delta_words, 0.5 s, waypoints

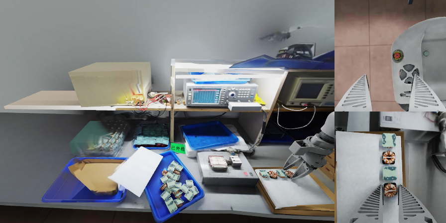R 619 604 439, -12 99 7, 2 -7 100, 41. L -247 905 42, -5 99 10, 100 6 -7, 119. Base. Camera 676, 0 49 87, 100 0 0

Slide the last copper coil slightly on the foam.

R left 1 up 6 near 17 tipnear 2 tipleft 1 open 41 L right 0 tipaway 1 B500499500
